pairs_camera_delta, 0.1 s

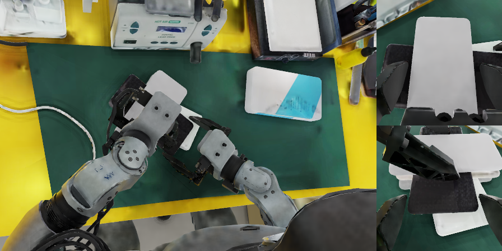R -14 23 677, -80 -47 36, 58 -77 29, 82. L -62 -29 657, 20 -52 83, 79 59 18, 82. Camera 684, 30 -11 -95

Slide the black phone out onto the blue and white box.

R: position x=-7 y=-3 z=-4 rotation rx=+0.5 ry=-0.6 rz=-0.3 | L: position x=+0 y=-1 z=-1 rotation rx=+0.1 ry=-0.1 rz=-0.1
